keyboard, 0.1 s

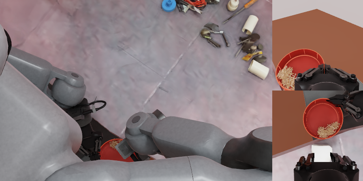R 22 1215 79, 0 100 1, -63 -1 77, 46. L -118 1265 -3, 28 58 -77, -95 4 -31, 4. Camera 1250, 0 98 19, 100 0 0

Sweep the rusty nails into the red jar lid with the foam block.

R> d26 s1 x44 L> x4
